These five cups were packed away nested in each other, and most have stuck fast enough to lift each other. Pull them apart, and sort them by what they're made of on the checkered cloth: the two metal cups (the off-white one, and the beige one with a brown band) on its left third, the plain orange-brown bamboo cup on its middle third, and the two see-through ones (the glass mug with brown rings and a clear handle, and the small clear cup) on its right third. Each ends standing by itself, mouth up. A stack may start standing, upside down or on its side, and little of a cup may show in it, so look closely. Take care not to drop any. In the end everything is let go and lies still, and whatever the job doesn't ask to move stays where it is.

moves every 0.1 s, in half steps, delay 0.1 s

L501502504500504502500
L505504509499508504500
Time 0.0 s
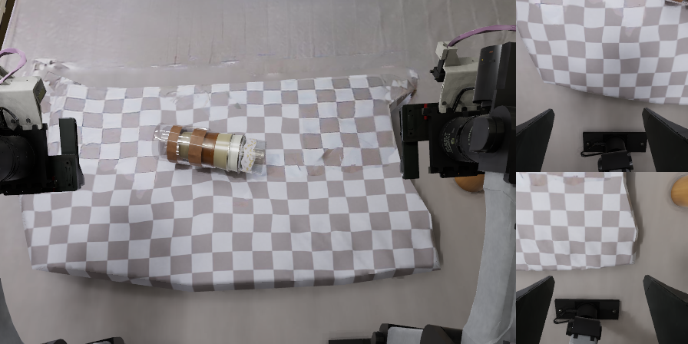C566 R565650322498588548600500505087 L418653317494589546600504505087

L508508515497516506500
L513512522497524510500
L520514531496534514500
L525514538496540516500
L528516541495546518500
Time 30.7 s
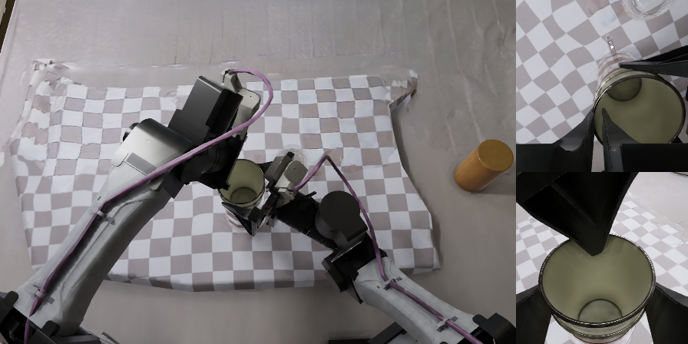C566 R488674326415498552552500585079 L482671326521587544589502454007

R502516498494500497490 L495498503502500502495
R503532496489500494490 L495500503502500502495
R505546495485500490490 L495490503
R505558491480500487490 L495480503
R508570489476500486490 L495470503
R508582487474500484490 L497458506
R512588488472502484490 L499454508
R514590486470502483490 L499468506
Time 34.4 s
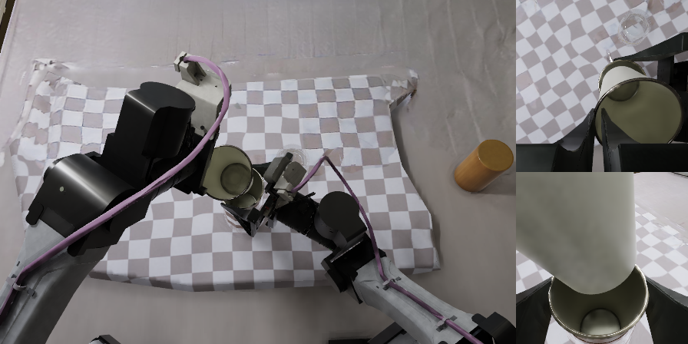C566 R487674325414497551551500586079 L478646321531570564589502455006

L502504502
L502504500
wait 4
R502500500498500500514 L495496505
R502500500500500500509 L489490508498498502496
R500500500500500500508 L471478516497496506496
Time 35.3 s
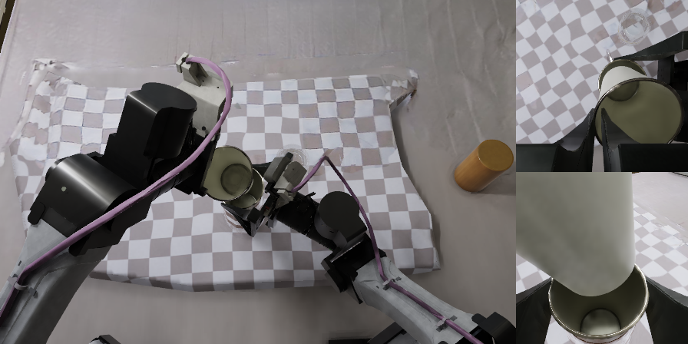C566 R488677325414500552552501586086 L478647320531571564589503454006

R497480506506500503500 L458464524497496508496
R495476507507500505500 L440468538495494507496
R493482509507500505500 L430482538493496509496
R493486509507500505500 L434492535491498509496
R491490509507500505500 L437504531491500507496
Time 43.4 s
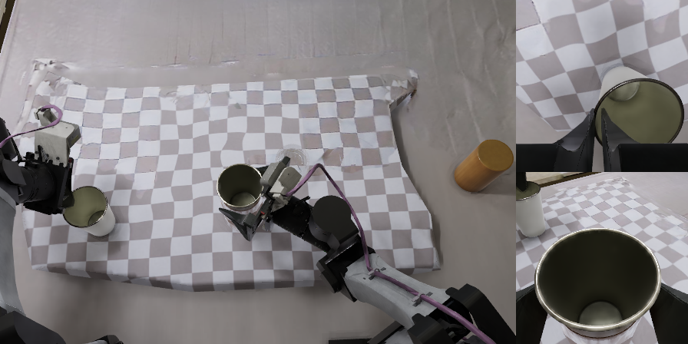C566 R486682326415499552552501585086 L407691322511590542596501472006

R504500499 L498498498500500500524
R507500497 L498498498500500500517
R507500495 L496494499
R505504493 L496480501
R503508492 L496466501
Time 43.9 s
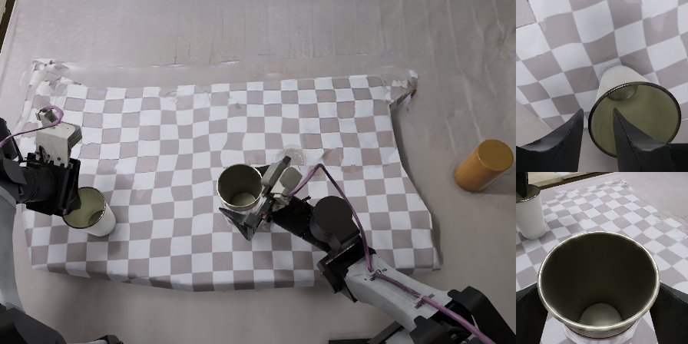C566 R486680326415497552552500585086 L408692321513591540596499471028

R503512494 L493442505
R503512494 L493426509507500505500
R503512494 L492432511507500505500
R503512494 L494446511507500505500
R503512494 L502460512506500503512
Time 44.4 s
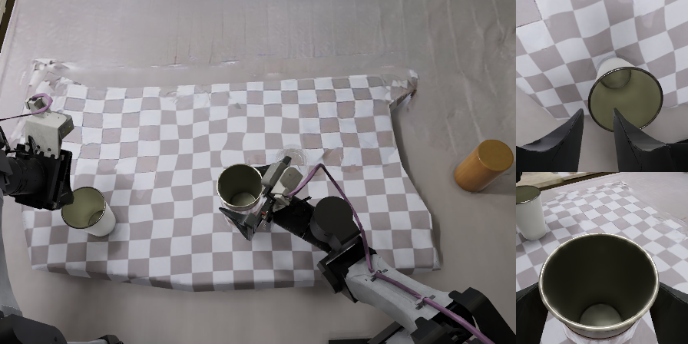C566 R486680326415497552552500585086 L408681322513591540596499471028

R503512494 L512464514504500503512
R503512494 L527456520502502502507
R503512494 L547448527499504504500
R503512494 L560446533499502504500
R503512494 L564450532499500506500
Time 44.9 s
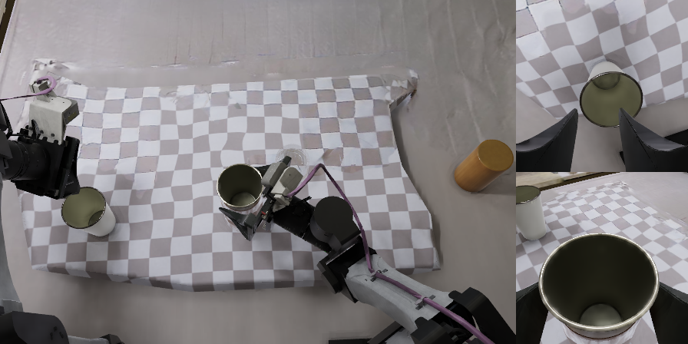C566 R486680326415497552552500585086 L415674325516591537594497466040

R503510494 L559456527497498506500
R503510494 L562462521497496508500
R503510496 L564466521499496508500
R503510496 L570468518499496508500
R503512496 L543476512501492508500
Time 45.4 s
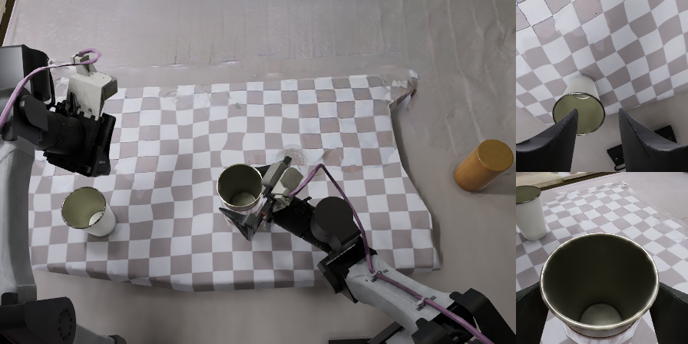C566 R486680326415497552552500585086 L431667330518593533592497460040

R503512496 L545480511501492508500
R503510496 L553480510501494508500
R502510498 L573478513503498507500
R502510498 L547482509503494507500
R502510498 L546486507505492507500
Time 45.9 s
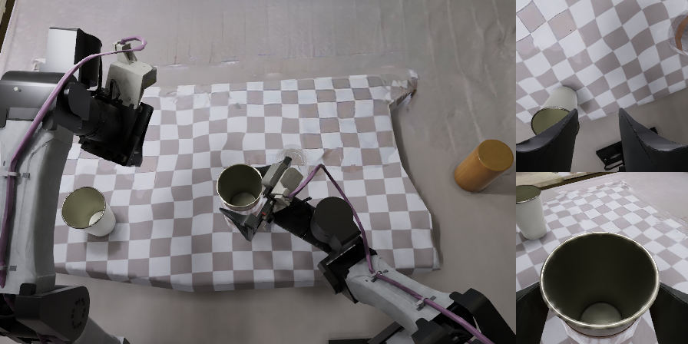C566 R486680326415497552552500585086 L445665332518593531590497457040

R502510498 L554486506505494507500
R502510498 L574486507505496507500
R502508498 L549488507505494505500
R502506498 L546494501505494507500
R502504500 L553496496505494507500
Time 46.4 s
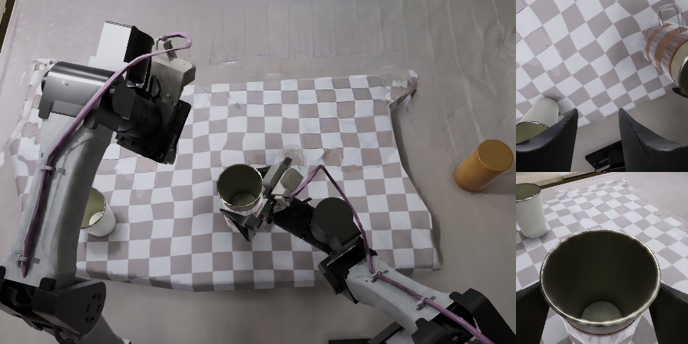C566 R487681326415498552552500585086 L457664332518594530589498455040

R502504500 L568496494505496507500
L570500490505496507500
L558504488505494507500
L548504489505492507500
L525500498507492505500
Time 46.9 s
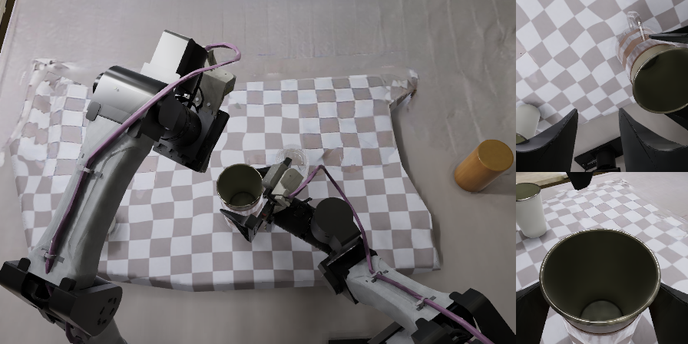C566 R487681326415498552552500585086 L471666329517595528587499451040

L518504501505492505500
L516506500505492507500
L521510495505494507500
L521512497505494507500
L510510497503494507500
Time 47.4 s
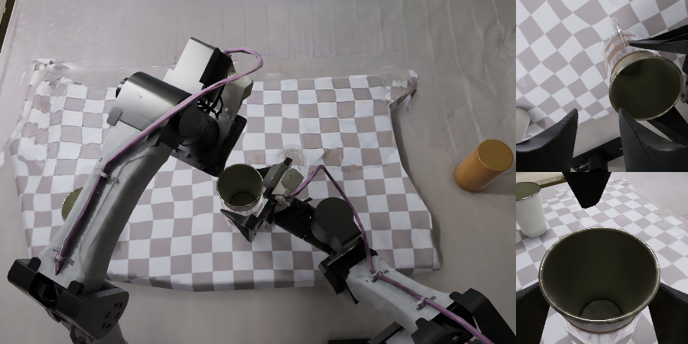C566 R487681326415498552552500585086 L478667327517594529587499451040

L507512497503494507500
L506512499503494507500
L508514497503494507500
L507512497503494507500
L502510498503494507500
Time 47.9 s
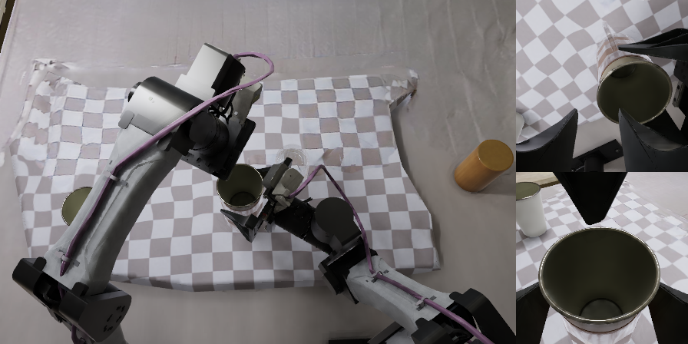C566 R487681326415498552552500585086 L480668326517594529587499451040

L498508500503494507500
L496506501505494507500
L495506503505496507500
L494506501505496507500
L494504501503496507500
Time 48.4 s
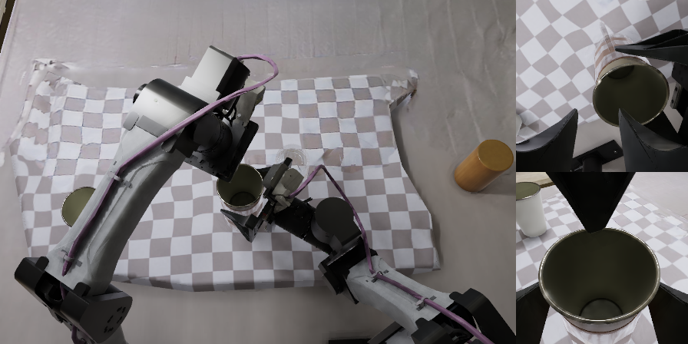C566 R487681326415498552552500585086 L481669326516594529588500452040

L494504501503496507500
L494502501505496505500
L494502501505496505500
L494502501503496507500
L494500501503496507500
L494500501505496505500
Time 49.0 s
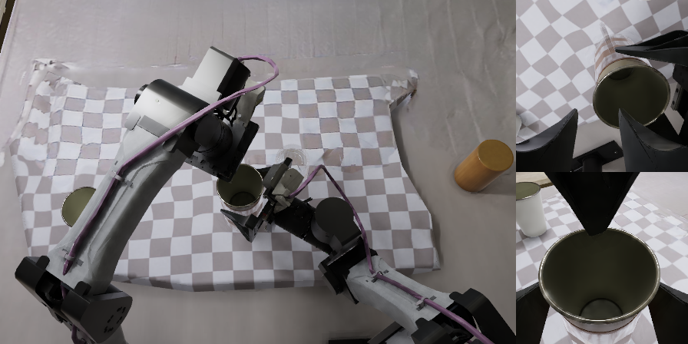C566 R487681326415498552552500585086 L481669326516594529588500452040

L493498503505496505500
L494498501505496505500
L494498501505496505500
L494498501505496505500
L494498501505496505500
L494498501505496505500
L494498501505496505500
L496496499
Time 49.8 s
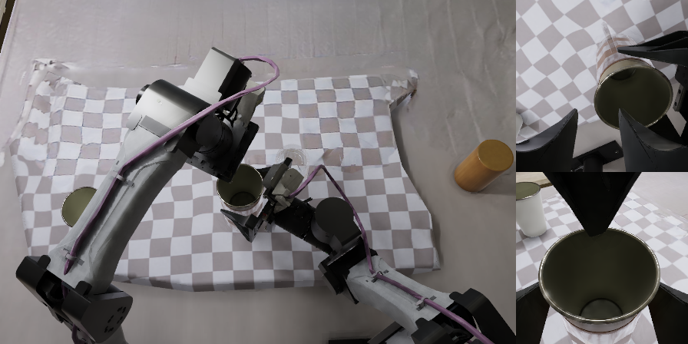C566 R487681326415498552552500585086 L481670326514595529588502453040

L496494499
L498494500
L498494500
L498494498
R500500500500500500460 L498502500
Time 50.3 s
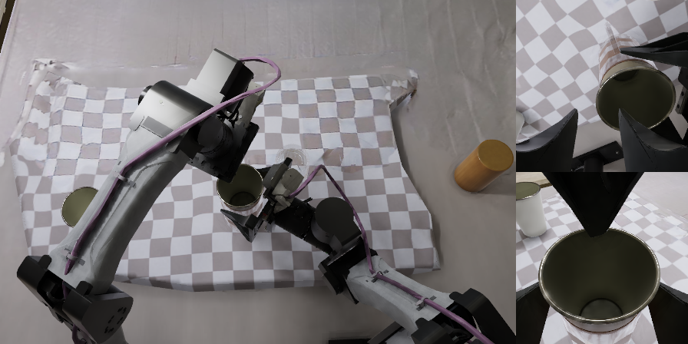C566 R487681326415498552552500585086 L480670327513595530588503453040

R500500500500500500460 L498508500
R498500498500500500460 L496516497
R498500498500500500460 L496514497
R498500498500500500460 L495504495
R498504498 L495498495
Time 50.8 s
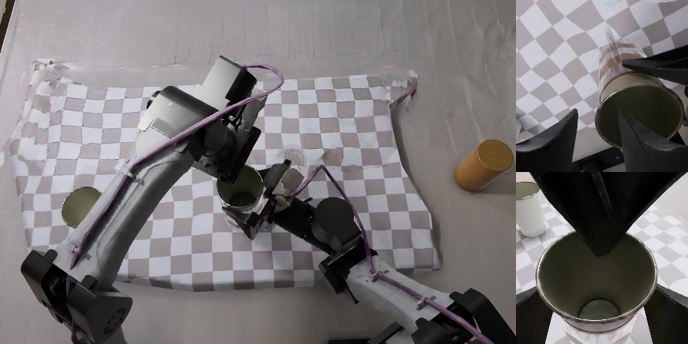C566 R487681326415498552552500585078 L481676327512595528588503453040

R498506498 L495494495505500497500
R498508498 L495496495505500497500
R498510498 L495492495505500497500
R498510498 L495494495505500497489
R498510500 L495494495507500497489
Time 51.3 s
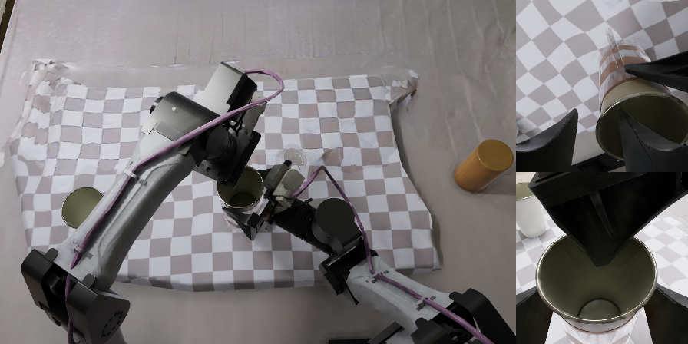C566 R487681326415498552552500585078 L481679327512595528588503453038

R498510500 L495492495505500497493
R498510500 L495488495
R498510500 L495484495505500497500
R498510500 L494484497505500497500
R498510500 L496482497505500497500
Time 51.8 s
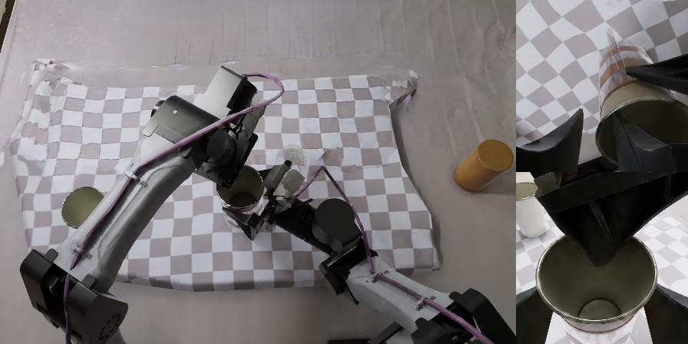C566 R487681326415497552552500585078 L481681327512595528588503453029

R498510500 L496482497507500497500
R498508500 L496480497507500497500
R498508500 L496482497505500497500
R500508500 L496482497505500497500
R500508500 L494482497505500497500
R498508500 L496482497505500497500
R498508500 L496482497505500497500
R500508500 L496482497505500497500
R500508500 L496482497505500497500
R500508500 L496482497505500497500
R498508500 L496482497
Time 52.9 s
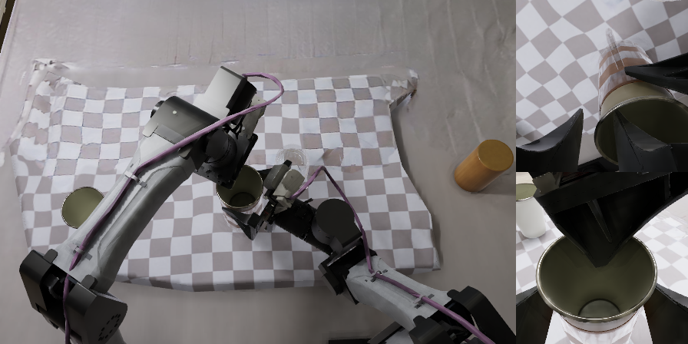C566 R487681326415497552552500585078 L481680327512595529588503453029

R498508500 L496488497
R500508500 L498494500
R500508500
R500508500
R498508500
R498508498
R500508500 L498500500500500500471
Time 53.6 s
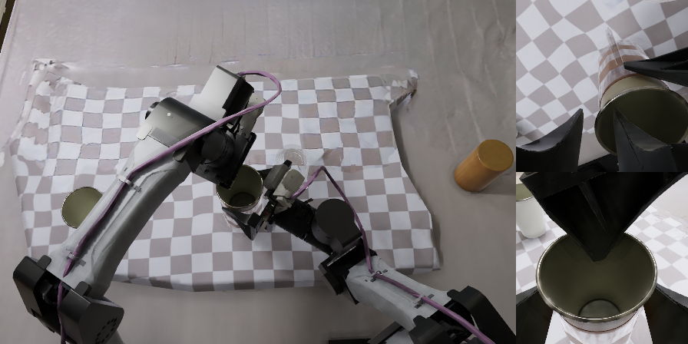C566 R487681326415497552552500585078 L481678327513594530588503453029

R500508500 L498500500500500500471
R500508500 L498500500500500500488
R500508498
R501524496493498495490
R503540494487498492490
R503554490481498489490 L496490501
R506568489478500487490 L496482501
R506576487474500484490 L498470502
R509590483470500482490 L499458506
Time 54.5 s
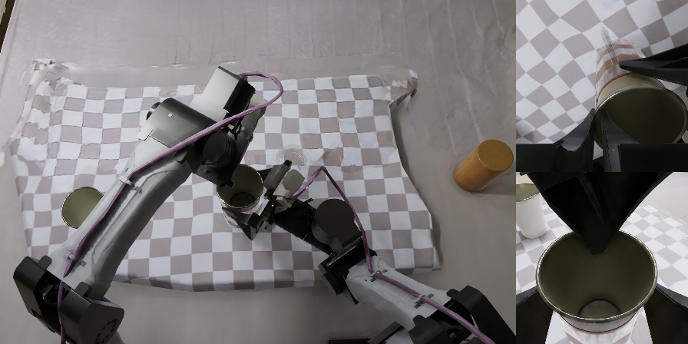C566 R486681325414497551551500586078 L481678325513595529588502452006

R512594486469502479490 L504448511507498497496
R514602484467502479490 L506440513509500495496
R516602484469504479490 L506432515513500494496
R516596486468504481490 L506440513511500496496
R516592488470504482490 L505462509
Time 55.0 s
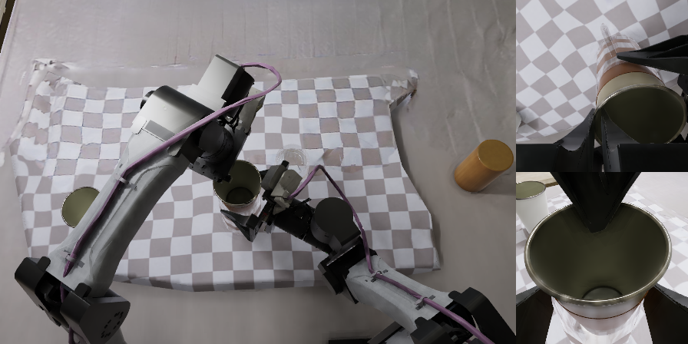C566 R486681325413498550550500587078 L480671325512595529588503453005

R516592488470504482490 L506472511
R516594486470504482490 L510482514
R516594486470504482490 L510488514
R514578490476504484490 L512490516
R511560494481504489490 L512490514
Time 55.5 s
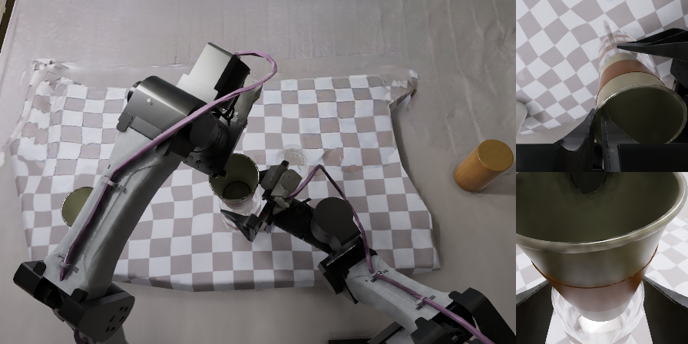C566 R486681325413498550550500587078 L479664325513594531589503454005

R508544497487504492490 L507484507509502493496
R508532501493504495490 L502480498518502488496
R506516503496504499490 L494472485524502485496
R505506505500504502490 L489458478531502484496
R505506505 L491460480526500488496
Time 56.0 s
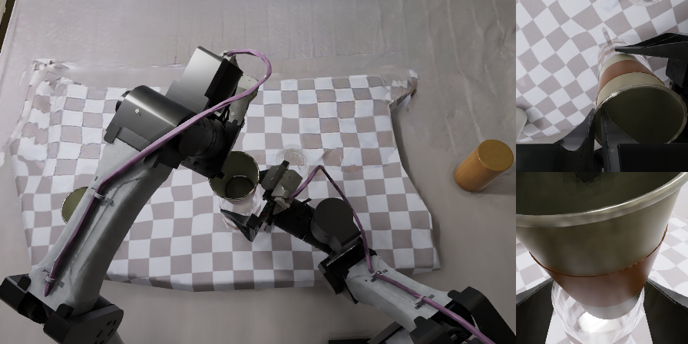C566 R486681325414497550550500586078 L479660324520589541589502454005

R503508505 L492472487519500493496
R503508505 L497488492511500496496
R503508505 L501494492509502495496
R505508505 L503494492509502495496
R505508505 L505490493507502497496
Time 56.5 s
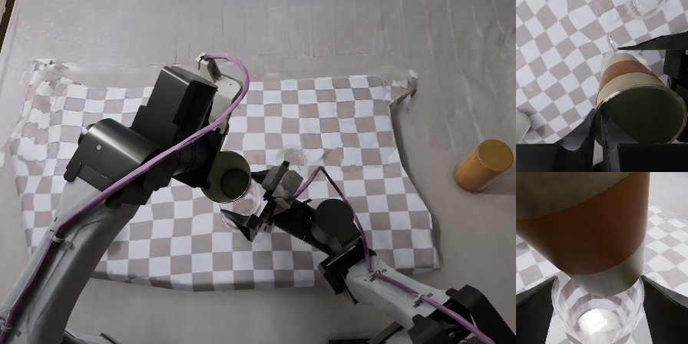C566 R486681325414497550550500586078 L477656322523583551589503455005

R503508505 L507492495
R503508505 L510498497
R503508505 L510500499
R505508505 L510500499
R503508505 L510500499
R504508503 L510500499
R504508503 L510500499
R505508505 L508500499
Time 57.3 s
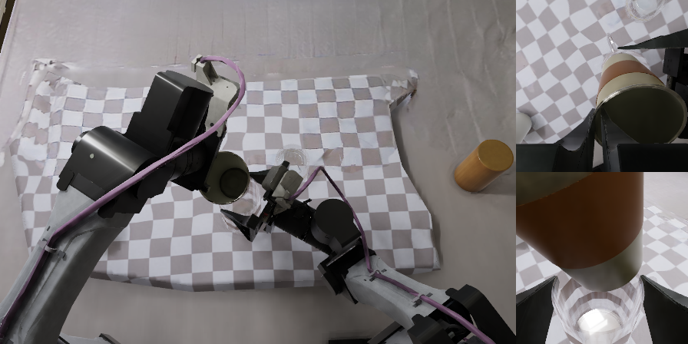C566 R486681325414497550550500586078 L477655321524582553589503455005

R505508505 L506500499
R504508503 L504500501
R504508503
R503508505
R505508505
R506508503
R504508503
R504508503
R506508503
R504508503
R504508503
R505508505
R504508503
R504508503
R504508503
R504506503
R506508503 L497496508498496498496
R506506503 L490494515498492500496
R504508503 L477488531494484499496
R504508503 L464486541492478501496
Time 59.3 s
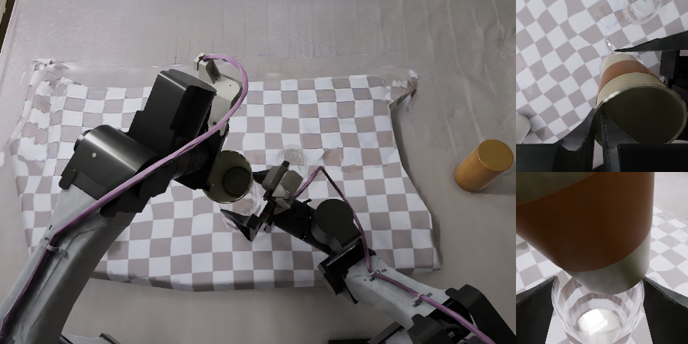C566 R486681325414497550550500586078 L477654322523582552590503456005

R505508505 L446490555490468499496
R506508503 L437496559488462498496
R504508503 L451500545490470499496
R504508503 L451504545492470497496
R504508503 L443508546492466497496
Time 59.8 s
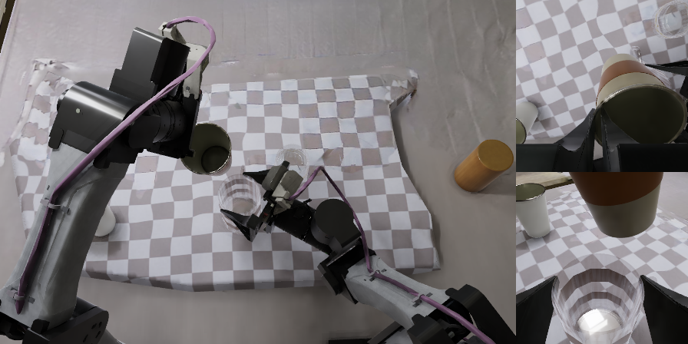C566 R486681325414497550550500586078 L468653332513585550596501474005

R505506505 L441508544492468497496
R505508505 L438512550492466497496
R504506503 L436514553494466497496
R504506503 L433514555497466495496
R503486505502504500490 L428520550497466495496
